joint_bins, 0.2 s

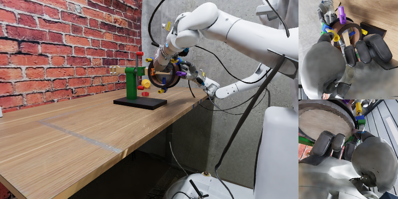R joints -72 -18 -17 -87 26 57 30, 376 -45 249, -5 97 22, -99 -1 -15, 0, tips -52 -161 220, -56 -165 222, -30 -140 134, -6 -137 139, 10 -146 127. L joints 86 31 -13 -150 -12 41 -30, 363 80 246, -15 -94 -30, 82 5 -57, 15, tips -56 158 215, -55 183 217, -28 153 120, -7 157 116, 12 161 110. Camera 28 820 242, 52 -83 -22, -85 -53 0

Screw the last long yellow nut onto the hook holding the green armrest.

128 128 128 128 128 128 128 0 128 128 128 128 128 128 128 128 128 128 128 128 128 128 128 128 128 129 127 128 128 129 0 128 128 128 128 128 128 128 128 128 128 128 128 128 128 128
